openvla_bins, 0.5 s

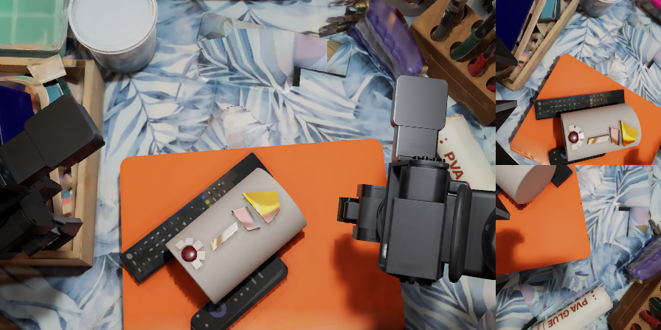R 147 54 809, 3 4 100, 99 11 -3, 55. L -196 47 756, 23 9 97, 54 81 -21, 36. Camera 998, 0 -25 -97

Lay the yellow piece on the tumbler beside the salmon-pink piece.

done
